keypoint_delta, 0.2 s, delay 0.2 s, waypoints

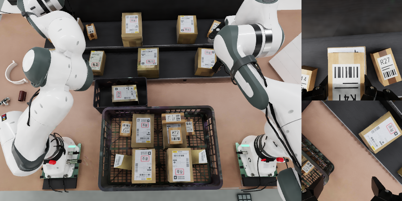R 308 708 429, 0 100 0, 68 0 74, 89. L -479 828 785, 2 99 17, 100 -1 -4, 59. Camera 1040, -1 94 34, 100 1 0

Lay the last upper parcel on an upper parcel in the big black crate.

R500500500497499496504499502 L499500500459500503538498500
